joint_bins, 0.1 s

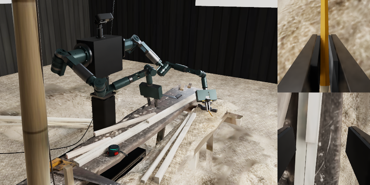R joints -29 90 33 -72 58 95 -32, 453 0 157, 0 26 -97, 100 0 0, 46. L joints -132 -73 120 -53 -57 60 45, 722 374 43, 38 -45 -81, -76 -65 0, 6. Camera 1331 -1483 870, -52 78 -34, 83 56 0

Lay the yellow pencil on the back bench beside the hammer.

128 128 128 128 128 128 128 145 128 127 128 132 128 126 131 0
